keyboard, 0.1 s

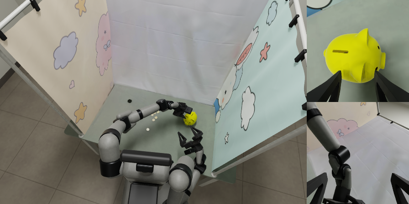R 192 960 377, -59 -37 72, 64 -75 14, 89. L 245 1144 569, 65 74 -17, -47 21 -86, 44. Camera 1242, 1 86 51, 100 -1 0

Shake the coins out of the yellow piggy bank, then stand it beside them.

L> x1
